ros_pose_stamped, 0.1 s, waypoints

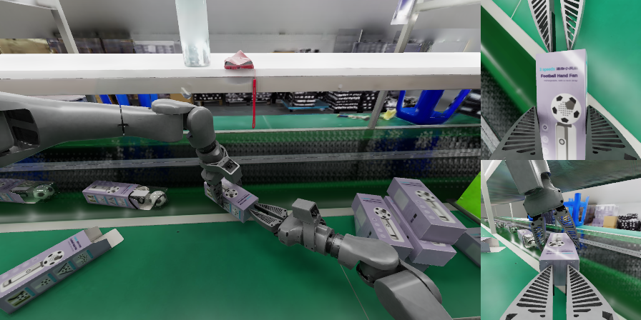R 343 -21 102, 66 73 -20, 74 -67 1, 23. L 424 65 100, 24 -23 -94, -69 64 -34, 90. Base. Camera -117 31 577, 85 0 -52, -1 -100 0
right_pose: {position: {x: 0.3429, y: -0.0206, z: 0.1021}, orientation: {x: -0.707, y: -0.319, z: -0.579, w: 0.254}}
right_gripper: {position: 0.0227}
left_pose: {position: {x: 0.4236, y: 0.0649, z: 0.1001}, orientation: {x: -0.390, y: 0.904, z: -0.158, w: 0.067}}
left_gripper: {position: 0.0901}
base: {forward: 0.0000, left: 0.0000, turn_left: 0.000}

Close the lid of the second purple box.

right_pose: {position: {x: 0.3455, y: -0.0181, z: 0.1014}, orientation: {x: -0.707, y: -0.315, z: -0.582, w: 0.248}}
right_gripper: {position: 0.0237}
left_pose: {position: {x: 0.4244, y: 0.0655, z: 0.1002}, orientation: {x: -0.395, y: 0.902, z: -0.159, w: 0.069}}
left_gripper: {position: 0.0782}
base: {forward: -0.0009, left: 0.0002, turn_left: 0.001}
